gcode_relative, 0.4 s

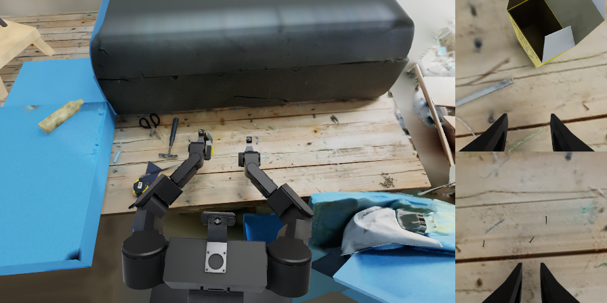R 560 -102 95, 46 3 -89, 6 -100 0, 17. L 577 124 105, 40 -1 -92, -1 -100 1, 40. Camera -168 -41 1265, 55 3 -83, 5 -100 0

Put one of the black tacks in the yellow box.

T1 G91 G1 X-6.7 Y-43.5 Z6.3 A0.5 B-2.1 C2.5 S18.0
T2 G91 G1 X-2.3 Y-44.8 Z-4.4 A0.5 B3.8 C0.2 S39.9
